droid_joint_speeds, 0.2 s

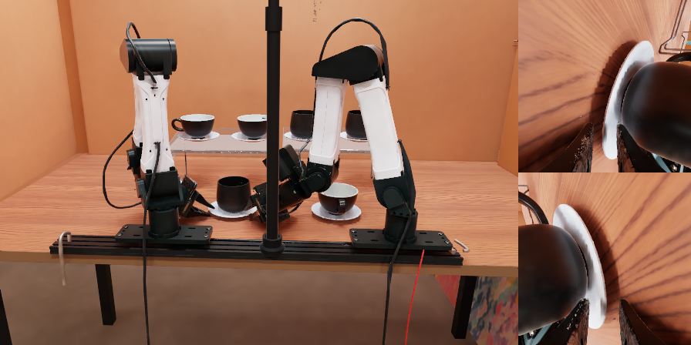R joints 70 108 21 50 15 101, 171 73 19, 52 63 -57, -37 -44 -82, 21. L joints 27 89 12 -9 56 -5, 188 188 19, 42 -72 -55, 28 -47 84, 21. Camera -806 8 443, 95 5 -31, 5 -100 0

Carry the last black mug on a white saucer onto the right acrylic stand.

[-0.04, 0.00, 0.10, -0.09, -0.04, -0.02, 0.86, -0.18, -0.09, -0.05, 0.20, -0.03, -0.29, 0.86]
